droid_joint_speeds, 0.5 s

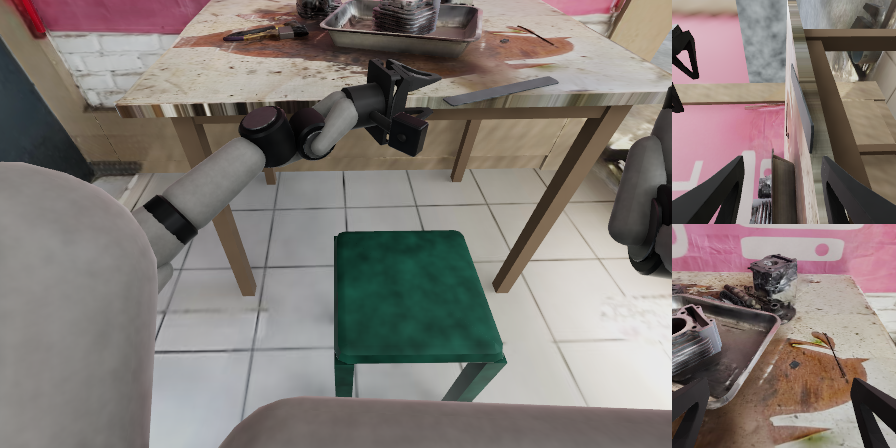R joints -42 12 18 -111 16 76 -11, 687 -268 195, 97 8 -25, 8 -100 1, 89. L joints -29 35 -30 -113 -38 -25 -17, 557 -61 27, 42 -91 -4, -1 4 -100, 48. Torso joints 240. Base. Camera 67 56 255, 69 4 -72, 4 -100 -1

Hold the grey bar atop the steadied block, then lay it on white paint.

[0.00, 0.00, 0.00, 0.00, 0.00, 0.00, 0.00, 0.01, 0.00, -0.32, -0.06, 0.35, -0.21, -0.11, 0.12, 0.45, 0.000, 0.000, 0.000, 0.000]
